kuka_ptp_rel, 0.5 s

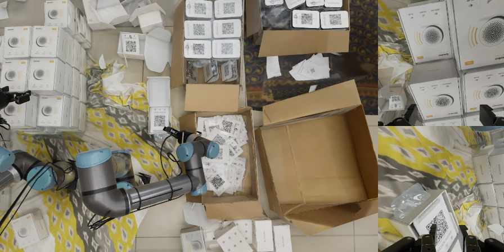R joints 22 -87 119 -79 -61 -60, 342 -347 157, 21 75 -63, 23 59 78, 35. L joints 72 -126 111 -103 -81 -15, 375 263 441, 49 1 -87, 1 100 2, 88. Camera 250 -476 1529, 10 2 -100, 18 -98 0

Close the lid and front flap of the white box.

R: PTP_REL {A1 5.36, A2 2.37, A3 -5.02, A4 0.49, A5 -3.32, A6 3.80}
R: GRIP(35.1)
